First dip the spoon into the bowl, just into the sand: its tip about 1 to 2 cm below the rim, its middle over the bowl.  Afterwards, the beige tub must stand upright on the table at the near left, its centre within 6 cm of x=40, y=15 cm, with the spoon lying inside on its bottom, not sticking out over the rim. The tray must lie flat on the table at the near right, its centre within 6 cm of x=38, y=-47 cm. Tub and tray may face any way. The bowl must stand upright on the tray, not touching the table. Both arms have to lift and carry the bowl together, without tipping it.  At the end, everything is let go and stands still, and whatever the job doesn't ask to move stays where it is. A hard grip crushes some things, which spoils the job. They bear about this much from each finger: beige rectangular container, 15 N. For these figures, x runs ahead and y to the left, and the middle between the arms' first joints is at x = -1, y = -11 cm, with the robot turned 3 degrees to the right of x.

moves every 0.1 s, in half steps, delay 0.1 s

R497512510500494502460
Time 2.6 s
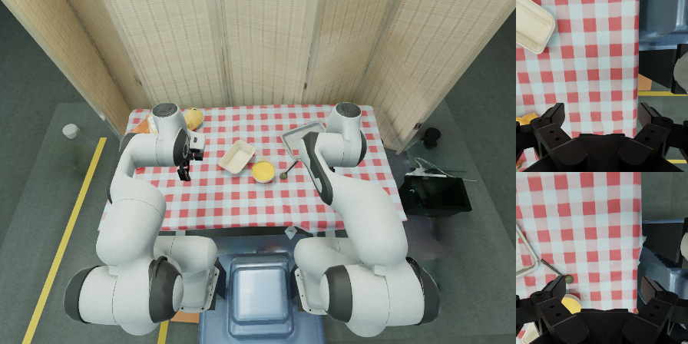C562 R559740377499600500498500400085e557653260 L431740376499600498500498400085e433654259

R492524521498490504460
R482556551495474510460
R472588576493462516460
R463618600489452519469
R459634615484446521479
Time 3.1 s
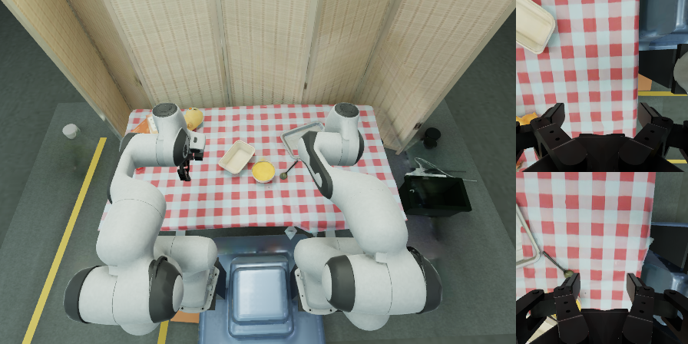C562 R557745383496600500510501401048e558651268 L431740376499600498500498400085e433654259

R459642625484442523488
R460644631484442523500
R462646636484442521500
R462646636484440521500
R462644634486442521500
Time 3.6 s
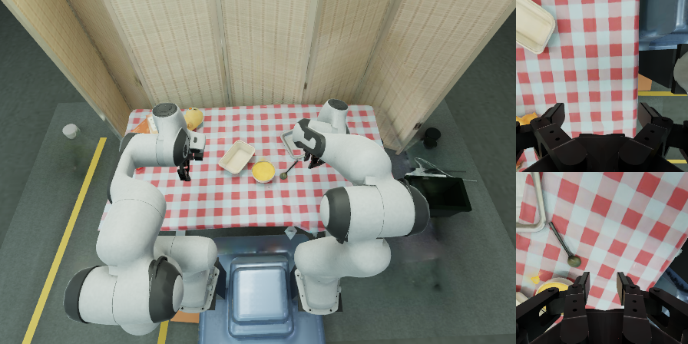C562 R549767401484598490545498411032e559647303 L431740376499600498500498400085e433654259

R462642632489444519500
R465634614489450517500
R465626596491456515500
R467610566491468513500
R471596542491478511500
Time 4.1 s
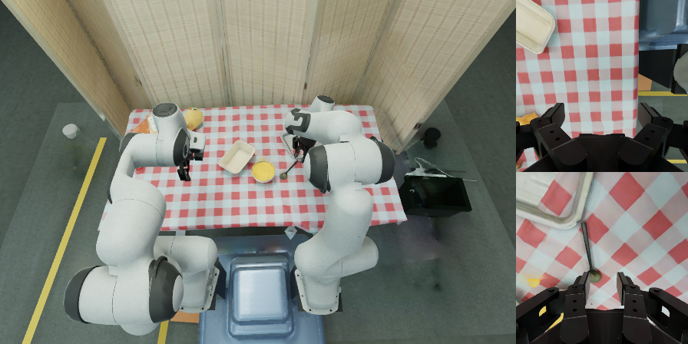C562 R544790419480596479570499429032e555658336 L431740376499600498500498400085e433654259

R478572522493488510500
R485552511495494508500
R491532507498496506500
R495518508
R495510508
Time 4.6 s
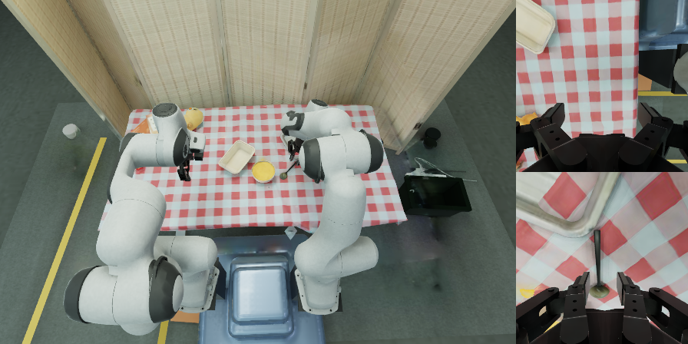C562 R541801422479594474575499434032e553665346 L431740376499600498500498400085e433654259

R495508508
R496510506
R498510504
R500510502
R500508502
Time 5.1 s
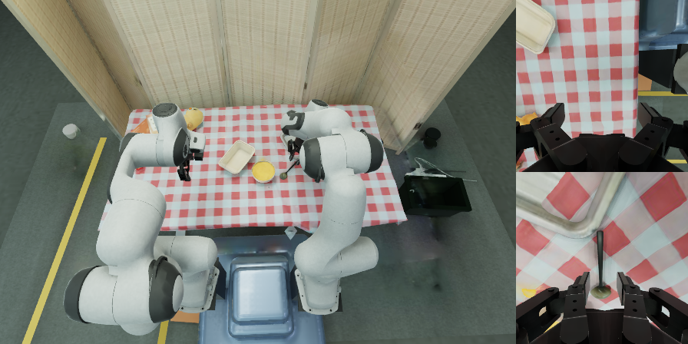C562 R540802423478594474576500435032e554666347 L431740376499600498500498400085e433654259

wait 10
R500502498
R498506498
R496518496
R492530493
R491542491
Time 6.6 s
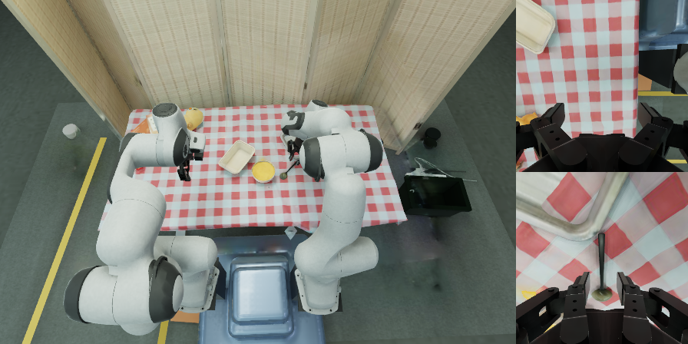C562 R540803423478594474576500435032e554667348 L431740376499600498500498400085e433654259

R491550489
R491548489
R493544489
R495530492
R496518494
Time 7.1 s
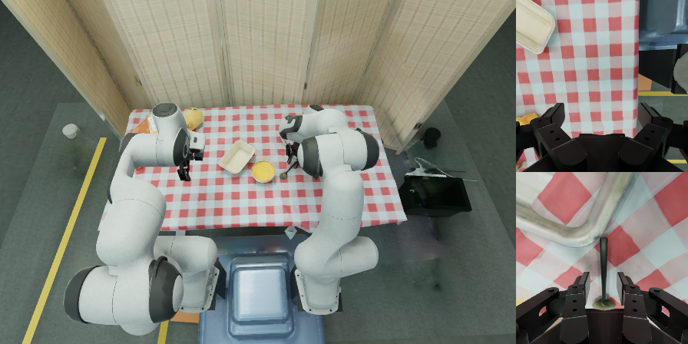C562 R538810422478594474576500434032e553670351 L431740376499600498500498400085e433654259

R498508494
R498504496
R500504496
R500504494
R500502494500498500468
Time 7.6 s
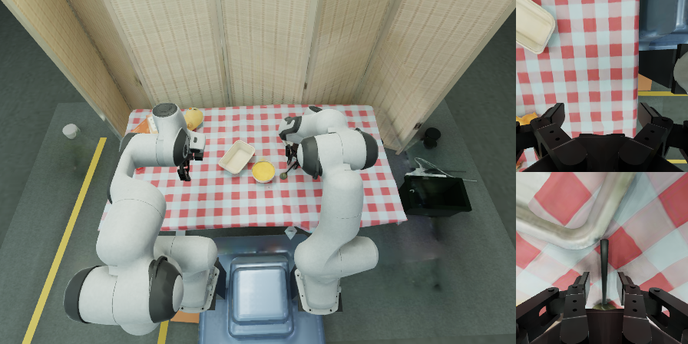C562 R538811422478594474576500435032e553670352 L431740376499600498500498400085e433654259

R500502496500498500468
R498500498500498500471
R500498500500500500481
R500498500500500500490
R500498500500500500494
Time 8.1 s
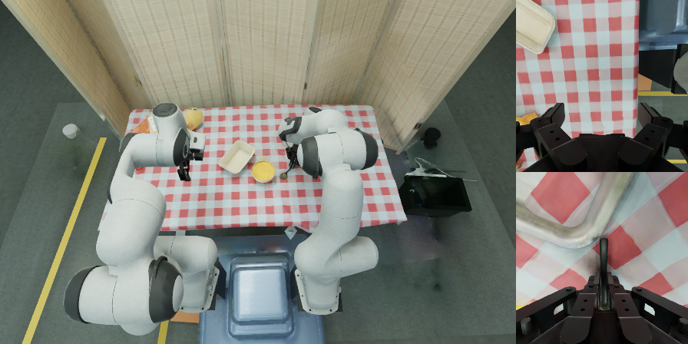C562 R538811421478594474576500435006e553670352 L431740376499600498500498400085e433654259

R500498500500500500494
R500498500500500500494
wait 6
R500492500
R500484500
R500448500
R500414500
R486386495504500494494
R477370488509502489494
R446376476522504472494
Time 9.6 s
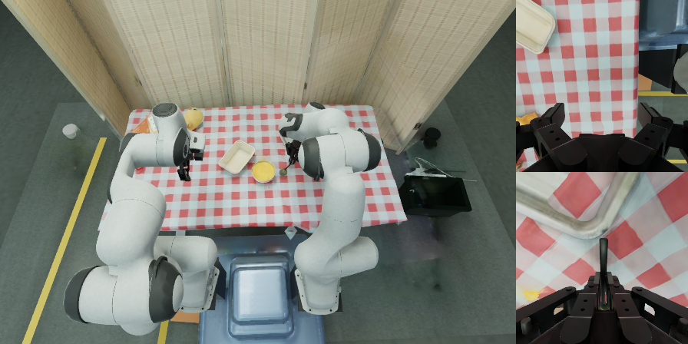C562 R537803424477595477576503435006e552666347 L431740376499600498500498400085e433654259

R420386464533504460494
R395404458546506451494
R383416453554506448494
R397436456550508454494
R418452464545508461494
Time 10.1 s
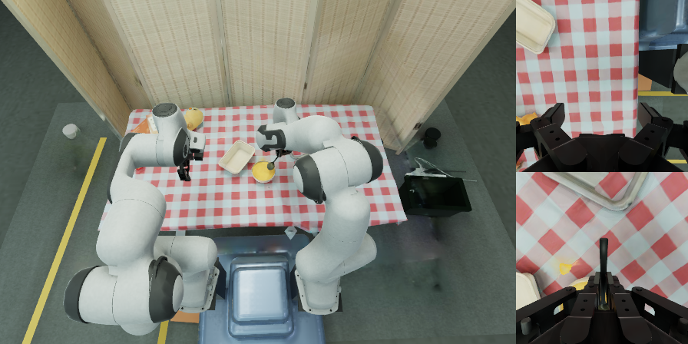C562 R518784422502600500576499435006e547655330 L431740376499600498500498400085e433654259

R455476479534508474494
R482496493525508482494
R506508500515508489494
R516514505509506493494
R518512507506506496494
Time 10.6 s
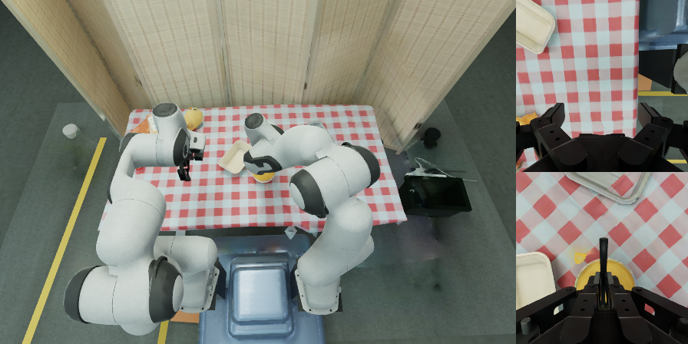C562 R507781417516597517575499434006e544652322 L431740376499600498500498400085e433654259

R515508509504504496494
R511506509504504496494
R509506509504504496494
R509504509504504496494
R509504509
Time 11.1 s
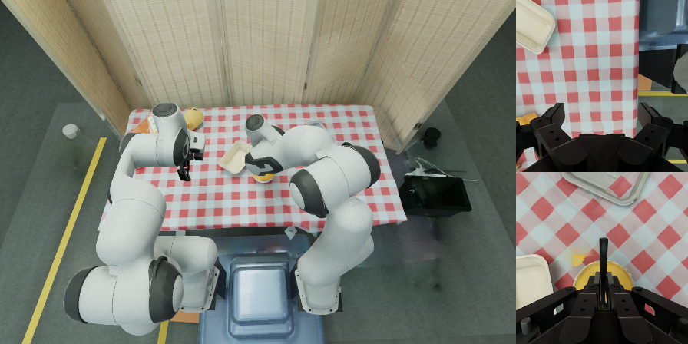C562 R508781417516597518575500433006e544652322 L431740376499600498500498400085e433654259

R508506507
R504506506
R502504504
hold
hold
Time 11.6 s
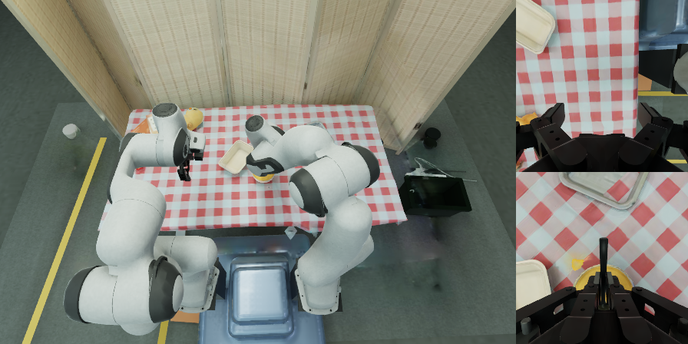C562 R509782417518596519574500432006e543653323 L431740376499600498500498400085e433654259

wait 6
R500504502
R500512500
R500530498
R500546496
R500552496
R500552494
R500542494
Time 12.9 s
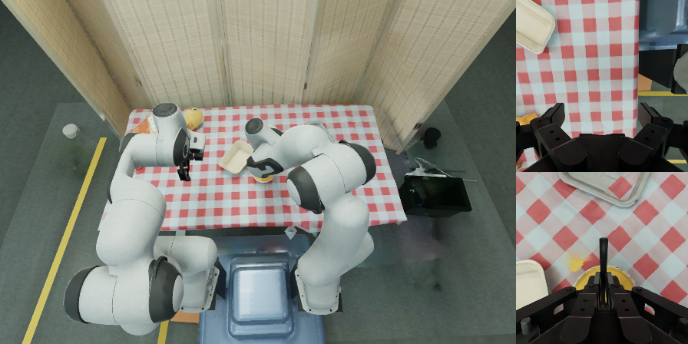C562 R509787418518596520574500433006e542654325 L431740376499600498500498400085e433654259

R500532496
R500518496
R500510498
R500504498
R500504498
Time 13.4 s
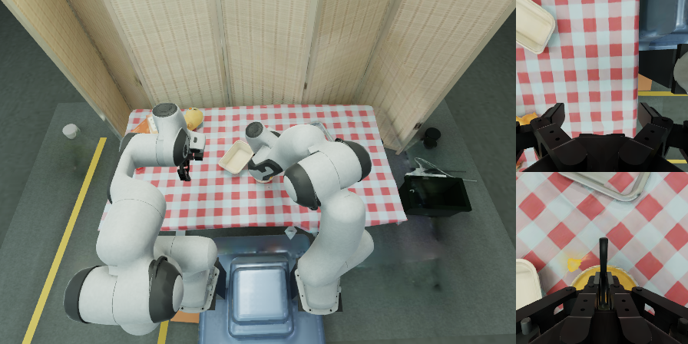C562 R509791417518596519574500432006e540655328 L431740376499600498500498400085e433654259

R502504498
R502504498
R502494498
R500484496
R494458500498500504494
R488432503496500506494
R459434513483498515494
R432446519472498522494
R395482532459496533494
R372518547451494540494
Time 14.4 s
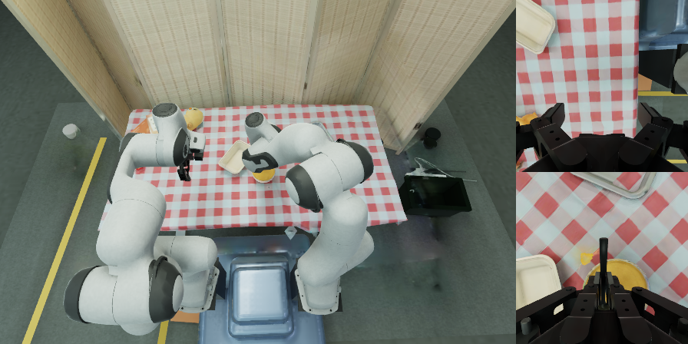C562 R503784420511598514573502431006e541656328 L431740376499600498500498400085e433654259

R353548559444492546494
R342568571440490548494
R359566568449492544494
R375554561457492539494
R415532544470494530494
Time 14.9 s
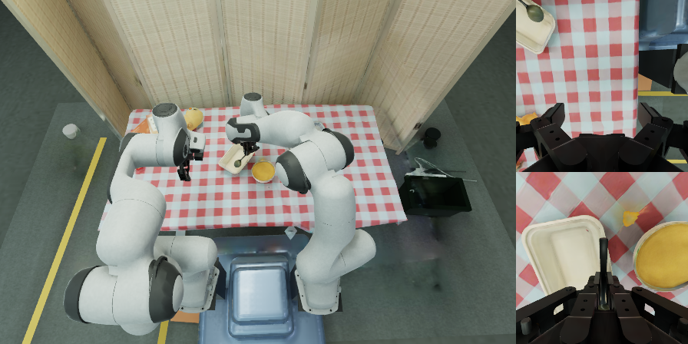C562 R481790428488598485573499432006e536668345 L431740376499600498500498400085e433654259

R442508526480494521494
R463490513489494515494
R472478504491494513494
R476474496493494512494
R480476495493494512494
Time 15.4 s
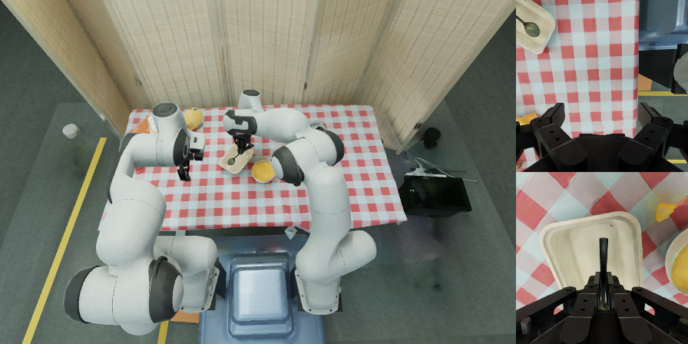C562 R474795433482596477574498433006e534678354 L431740376499600498500498400085e433654259

R486482497495496510494
R494490498496498506494
hold
hold
R498504498
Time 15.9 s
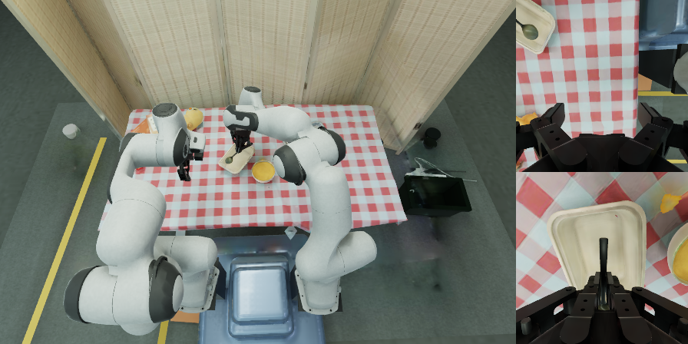C562 R472792432478594474575500434006e535678354 L431740376499600498500498400085e433654259

R498504498
hold
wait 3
R500508502
R502516502
R502538502
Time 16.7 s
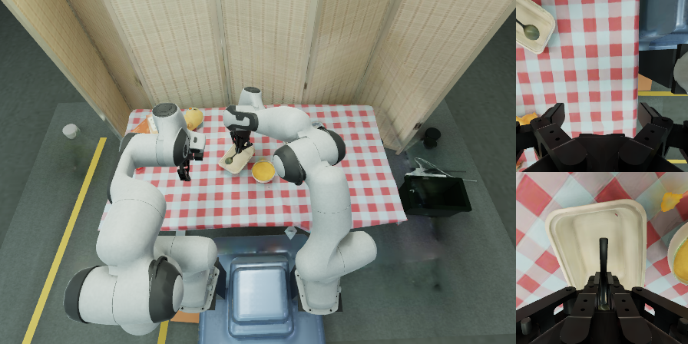C562 R472793432478594474575499434006e535678355 L431740376499600498500498400085e433654259

R502556504
R502568506
R501572508
R501566508
R499556510
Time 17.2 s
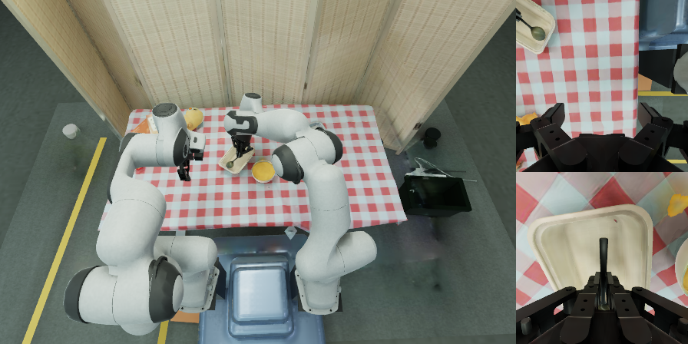C562 R472802431478594472575498434006e534682357 L431740376499600498500498400085e433654259

R499540510
R499526512
R499512510
R499504510
R499502510506498500518
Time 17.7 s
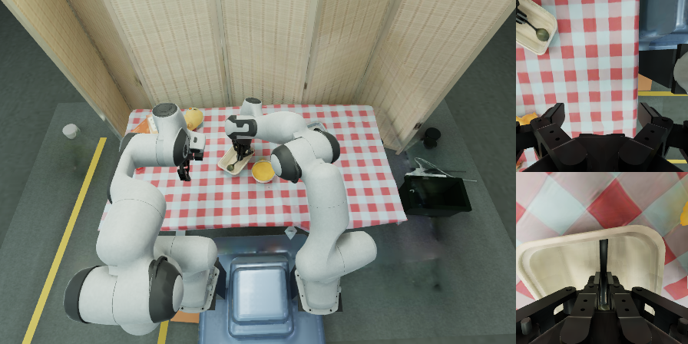C562 R472808431478593472575498434006e534686360 L431740376499600498500498400085e433654259

R499502508506498500518
R500502506504498500517
R500502504504500500508
R502478502
R502454500
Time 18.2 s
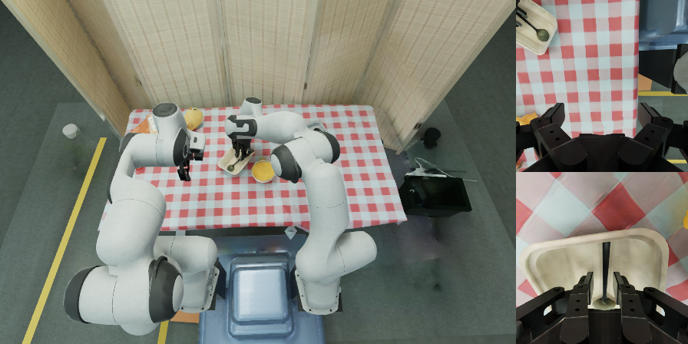C562 R472808433477594474575500434024e534685359 L431740376499600498500498400085e433654259

R508424499502496498500
R516396499502492498500
R550398502504476496518
R582414508508462495518
R625448517515446493515
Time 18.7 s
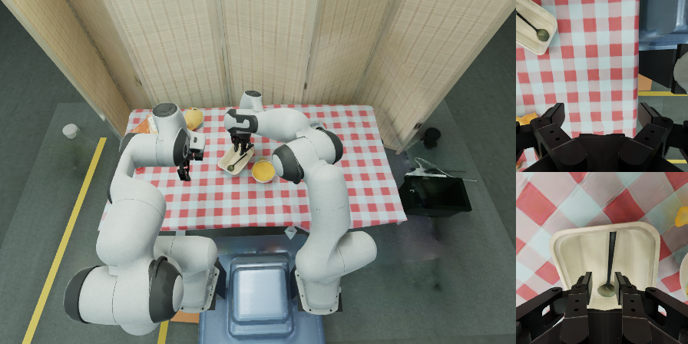C562 R473798435478595476579503439031e535681357 L431740376499600498500498400085e433654259

R655478524519434491506
R671498521521426492500
R675506519521422492500
R671504521523420492500
R667500520525420492500
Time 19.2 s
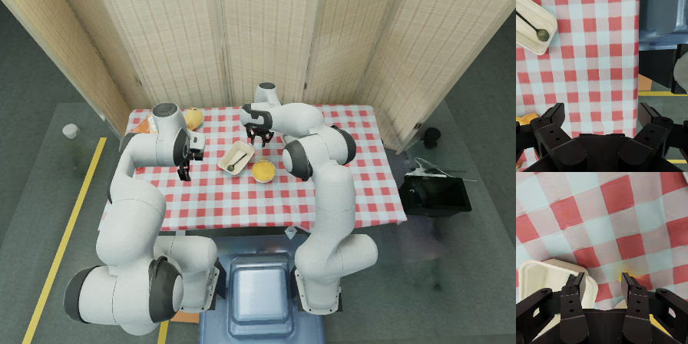C562 R498795444489598483597507477042e543677356 L431740376499600498500498400085e433654259

R659498520525420492500
R653498515525422492500
R634504510521432494500
R616510503519442493500
R583520494512458495500
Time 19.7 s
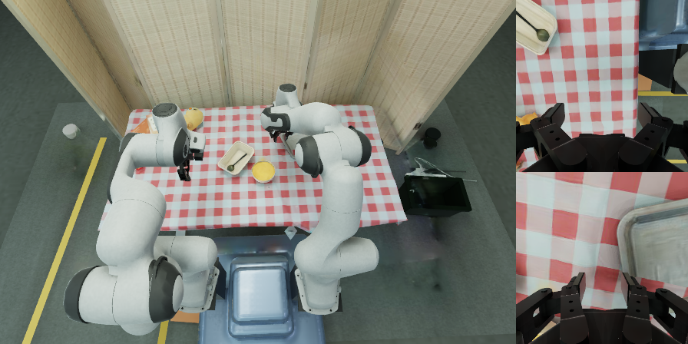C562 R526798453497600495597504525042e552675356 L431740376499600498500498400085e433654259

R557528488508470495500
R529526484504482496500
R513526485502490496500
R507518486500494498500
R507510488
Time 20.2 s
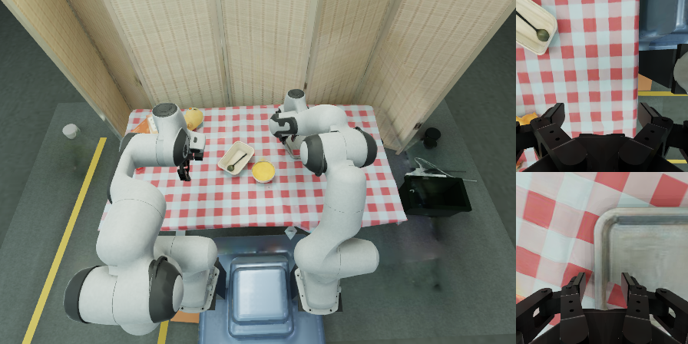C562 R534803453499600500592501539042e555676357 L431740376499600498500498400085e433654259

R507504490
R509500491
R509500491
R509500491
R507500490
R507500492
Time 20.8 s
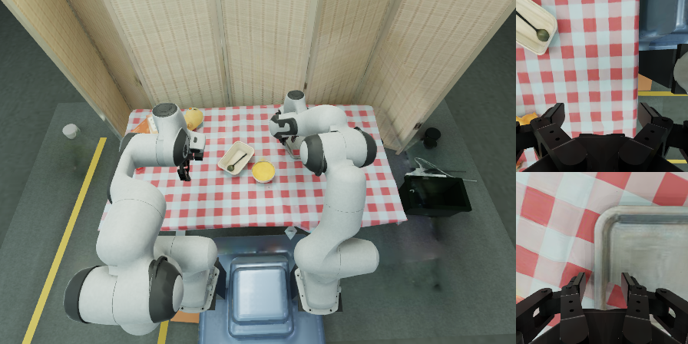C562 R535804453499600500591501541042e556676357 L431740376499600498500498400085e433654259

R505498492
R502496494
R500494496
R498492498
R498492498
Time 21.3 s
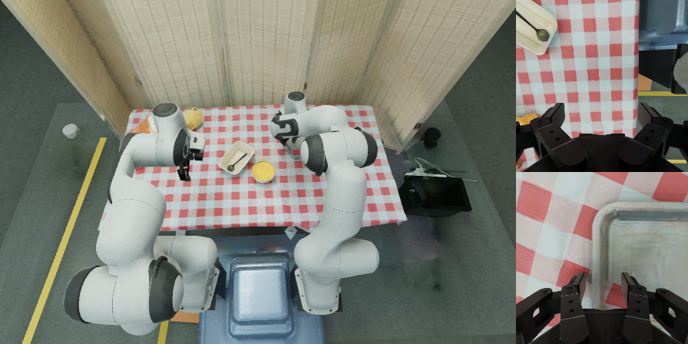C562 R535805452499600500591501541042e556676357 L431740376499600498500498400085e433654259

R498494498
R500496498
hold
hold
hold
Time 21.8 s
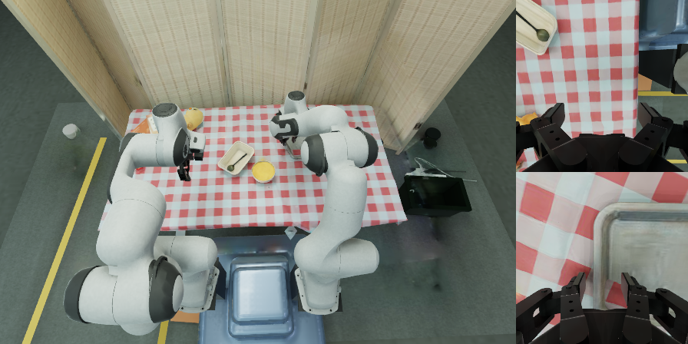C562 R535804452499600500591501541042e556675357 L431740376499600498500498400085e433654259

hold
R498504500
R498506500
R494514502500502498500
R490522503
R490534505
R487544509502502500500
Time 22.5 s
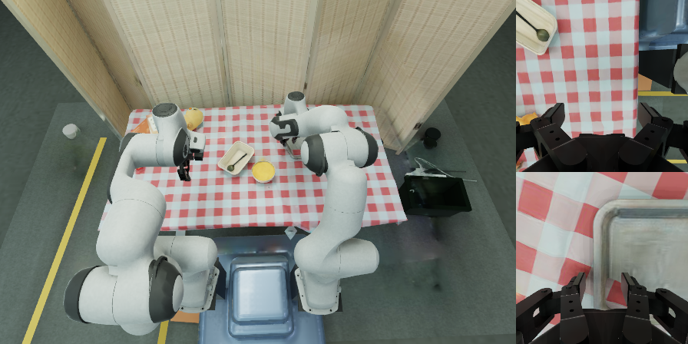C562 R535805451500600499592500540042e556675357 L431740376499600498500498400085e433654259

R489550511
R491552513
R493542514
R495530514
R497520516
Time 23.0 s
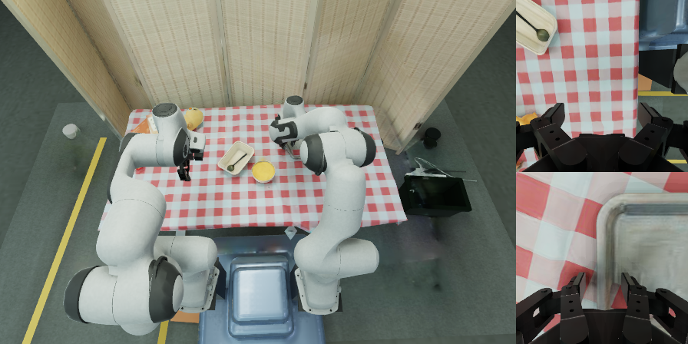C562 R534810450499600499592501539042e556678358 L431740376499600498500498400085e433654259

R497514518
R497514518
R497514518
R497514516502500498460
R499512514500500498460
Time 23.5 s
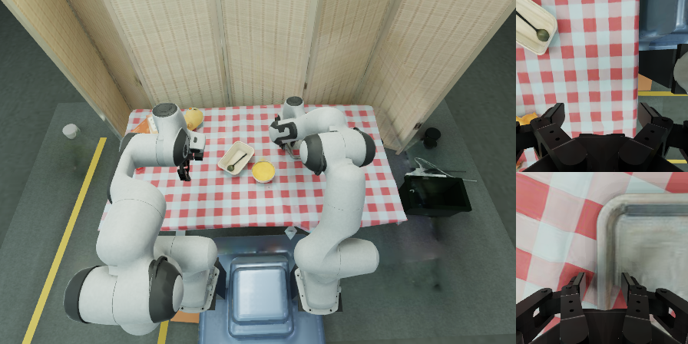C562 R534811451499600500592501539040e556678359 L431740376499600498500498400085e433654259

R499508512500500500462
R499504508500500500471
R500502504500500500481
R500504500498500500484
R500504498498500500484
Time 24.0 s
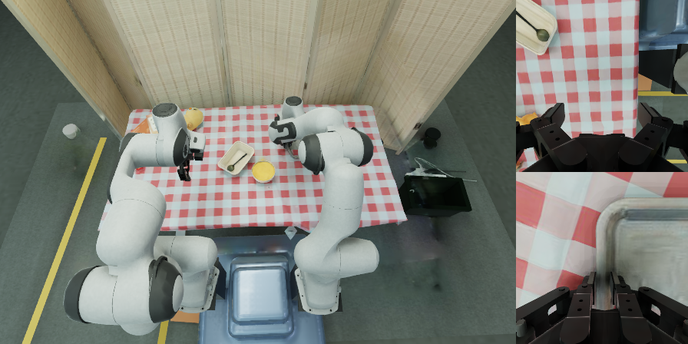C562 R534812453500600501592500539016e555680360 L431740376499600498500498400085e433654259

R500502496498500500484
R500502496
R500502496
R500502496
R500502496
R500502496
R500502496
R500500496
R500498496
R501490490 L503510512496494498460
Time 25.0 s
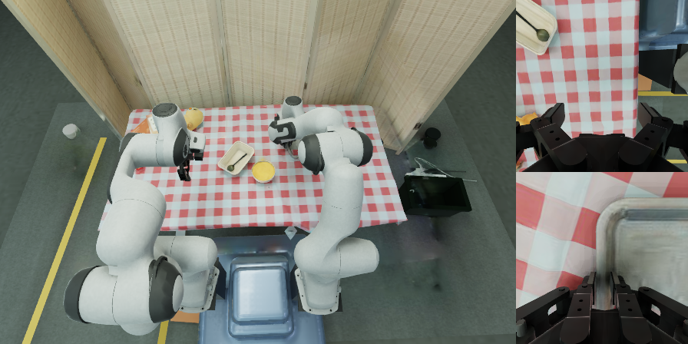C562 R533812453500600501592500539016e555680360 L431740376499600498500498400085e433654260

R503480484 L506518525494490498460
R514478453 L516544557486474493460
R522476419 L525566592479462486468
R535476380 L533588623471450484477
R545476349 L535604645465446481486
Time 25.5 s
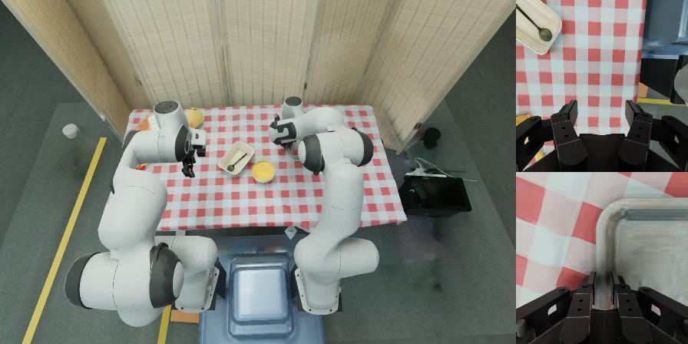C562 R534812450501600500592500539016e555678359 L434744381503600494510493401052e433651269

R551476331 L536614657463442481494
R553476319 L538618663461440481500
R552476315 L536618665461440481500
R550476315 L536616665463440481500
R550474317 L536612663463440481500
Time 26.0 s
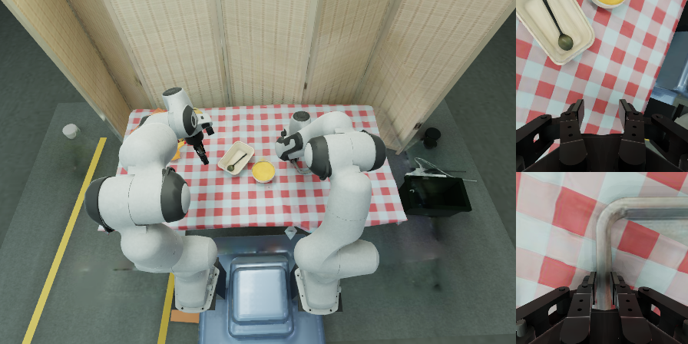C562 R542812428501600498592500539016e558668349 L440762404520595478541472413042e432648310

R548476317 L536610659461440481500
R547476321 L537606653463442481500
R500500500500500500490 L500500500500500500500
L500500500500500500500
R497498514 L496472472504506502500
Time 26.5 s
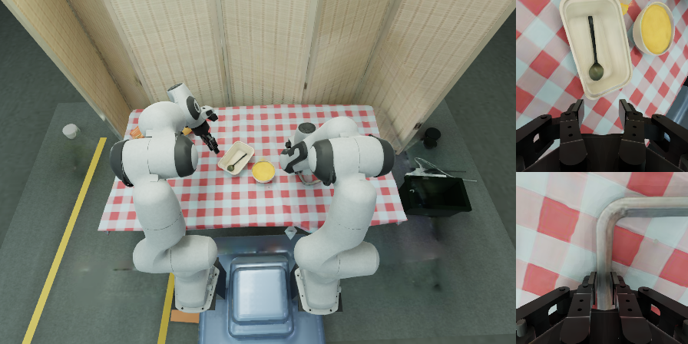C562 R546811414501600497592500539016e559662343 L445780424536589471559454434042e431660340

R497498514 L498466476506506502500
R497498510 L497478480504504502500
R496498506 L497492482
R496498502 L497500482
L497504486
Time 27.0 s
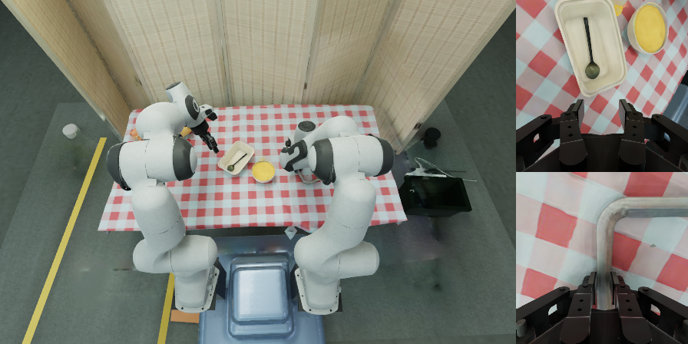C562 R546811416501600497592500539016e559663343 L445776423535589473559456432042e431658337

L497502490
L498500494
hold
hold
L498500504
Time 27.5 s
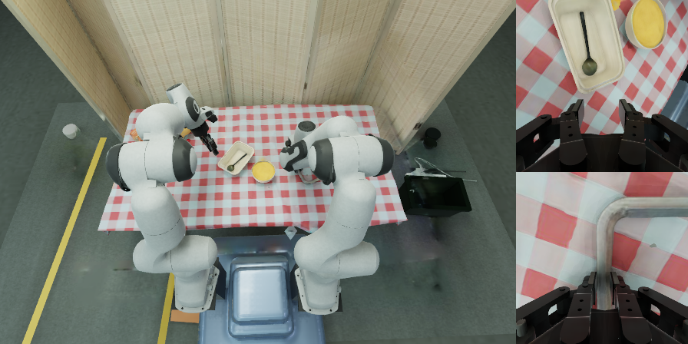C562 R546811416501600497592500539015e559663343 L445776421535589472558456431042e431657336

L498500504
L498502504
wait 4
R502496500 L503506508498498500500
R502492500 L505512516496494498500
R502482496504498502490 L511526541490484495500
R502472494506498502490 L517540565484476493500
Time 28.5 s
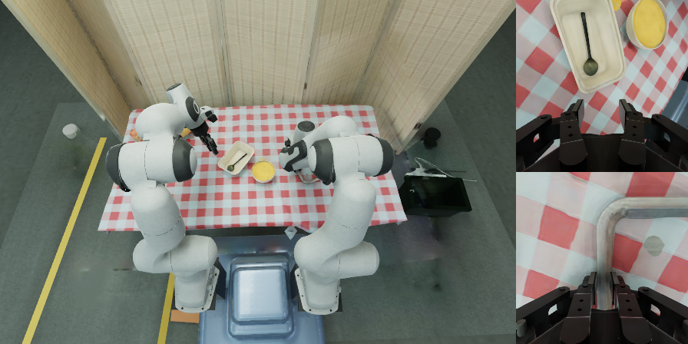C562 R545811417501600498592500539015e559662343 L445776421534590472558457432042e431658337

R508468477506498502490 L524554588479468488500
R515468455 L531562599475464486500
R523474432 L532562589475468486500
R528478414 L532558579477470486500
R533482402 L530548556483478489500
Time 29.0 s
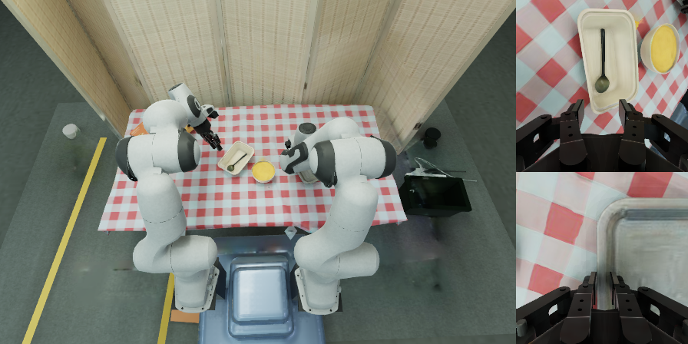C562 R545809414500600501592500539015e559660340 L448785432541586471566450445042e430666348

R534484398 L531538540485482489500
R534486398 L528524526489488491500
R534486398 L527514518491490491500
R533484400 L525504516493492491500
R533484400 L521498516494492494500
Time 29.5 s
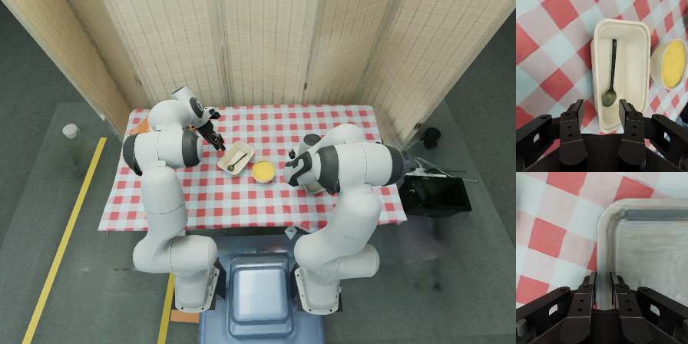C562 R549809400500600501592500540015e560656333 L450793435545584469568446451042e430672355

R531486406 L519496515494492494500
R531488410 L517496515494492494500
R526496426 L517496515494492494500
R522504441 L517496515494492494500
R517508459 L515498513494494494500
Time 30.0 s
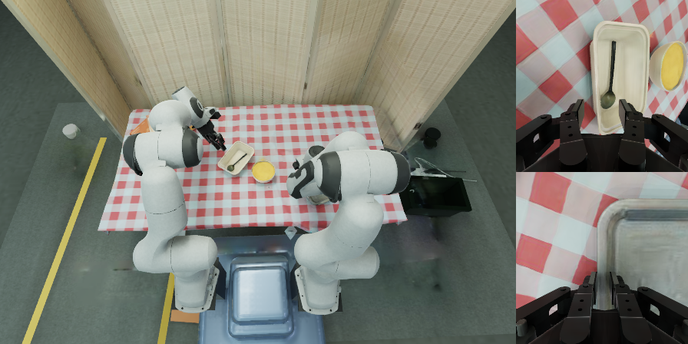C562 R552809387500600501592500540014e560653326 L451792436546584470569445452042e430673355

R516510473 L509500509496496496500
R517506481 L504502506
R517506483
R515506485
R515504485 L498498498
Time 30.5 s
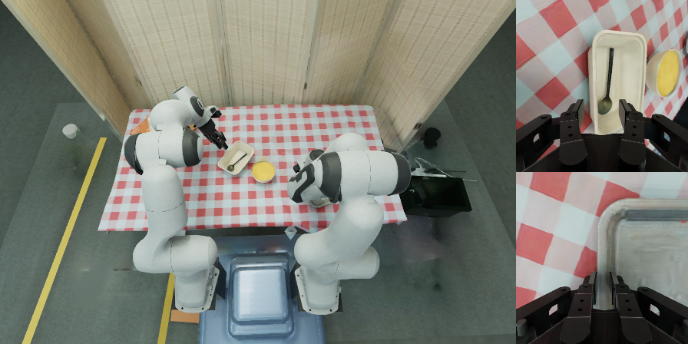C562 R553810384499600501592500540014e560652326 L453793437548582469569443455042e430675357

R515504487 L498496498
R515504487 L500496498
R513504487 L500498498
R509502491 L500498496
R502502494
